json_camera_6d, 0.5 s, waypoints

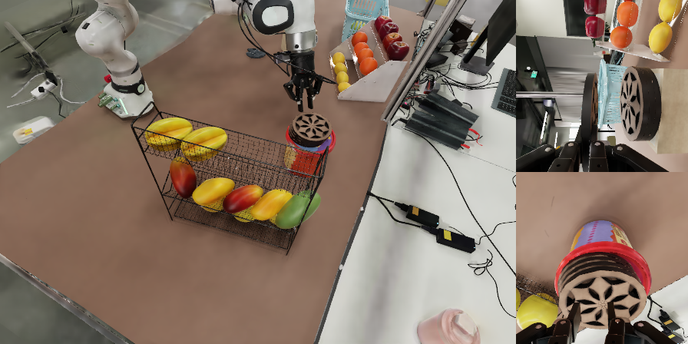R 159 -220 927, 16 85 51, 92 -32 25, 32. L 124 -797 1333, 94 -16 31, -14 64 76, 10. Camera 871, 6 -58 -81
{"right": {"position": [0.159, -0.220, 0.927], "rotation": [-0.369, -0.428, 0.825, 0.916, -0.316, 0.245], "gripper": 0.032}, "left": {"position": [0.124, -0.797, 1.333], "rotation": [0.320, 0.754, -0.573, -0.144, 0.637, 0.758], "gripper": 0.010}}

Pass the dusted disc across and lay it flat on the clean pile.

{"right": {"position": [0.187, -0.196, 0.910], "rotation": [-0.372, -0.505, 0.779, 0.924, -0.279, 0.260], "gripper": 0.033}, "left": {"position": [0.140, -0.793, 1.339], "rotation": [0.274, 0.789, -0.550, -0.081, 0.589, 0.804], "gripper": 0.000}}
